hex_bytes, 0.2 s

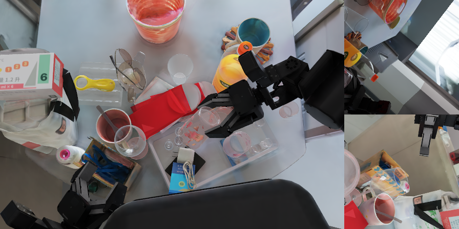R 78 670 146, -84 42 -34, -20 35 92, 61. L -124 612 36, 52 4 85, 67 -63 -39, 106. Camera 898, 0 97 23, 100 0 0

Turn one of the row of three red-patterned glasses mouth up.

8307DC7E78298A687A8DD7B885386E79985079D0DD
